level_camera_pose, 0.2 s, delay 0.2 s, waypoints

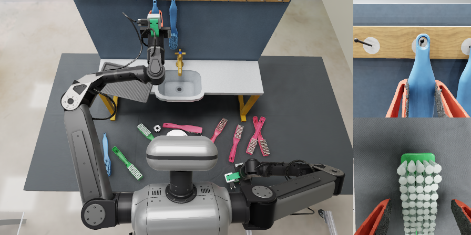R 342 1141 176, 1 100 2, -24 -1 97, 61. L -68 566 663, -2 -20 98, 100 0 2, 24. Camera 1172, 1 91 41, 100 -1 0
R585785294501600502476499597061 L483641416498480598600500502024

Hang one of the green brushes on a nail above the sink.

R584791293500600501477499597062 L483641417498481598600500502000
